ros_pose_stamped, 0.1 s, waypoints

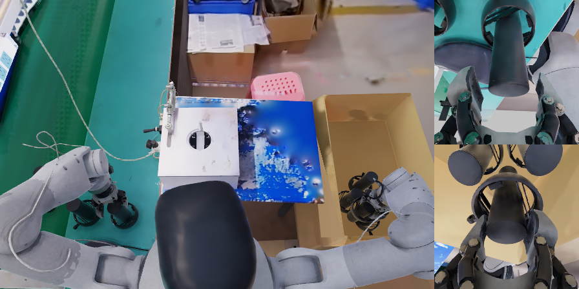R 257 -602 42, -1 1 -100, -82 -57 0, 52. L 221 326 166, -27 -7 -96, 26 -97 0, 77. Camera -37 -38 1181, 44 1 -90, 0 -100 -1
right_pose: {position: {x: 0.2565, y: -0.6016, z: 0.0424}, orientation: {x: -0.887, y: 0.462, z: 0.006, w: 0.002}}
right_gripper: {position: 0.0523}
left_pose: {position: {x: 0.2208, y: 0.3261, z: 0.1660}, orientation: {x: 0.981, y: 0.130, z: -0.139, w: 0.018}}
left_gripper: {position: 0.0765}

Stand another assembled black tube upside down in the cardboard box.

right_pose: {position: {x: 0.2562, y: -0.5994, z: 0.0301}, orientation: {x: -0.887, y: 0.462, z: 0.010, w: 0.002}}
right_gripper: {position: 0.0319}
left_pose: {position: {x: 0.2196, y: 0.3255, z: 0.1629}, orientation: {x: 0.981, y: 0.131, z: -0.141, w: 0.021}}
left_gripper: {position: 0.0756}
